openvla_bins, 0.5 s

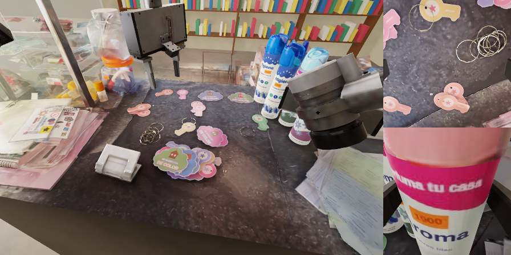R 321 -78 449, 52 -29 80, 84 35 -41, 55. L -71 -135 496, 7 78 62, -64 51 -58, 82. Base. Head 9 41. Camera 394, 0 -75 -66

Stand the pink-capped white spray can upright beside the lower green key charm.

72 120 121 126 103 110 124 128 128 128 128 128 128 255 128 128 128 128 128
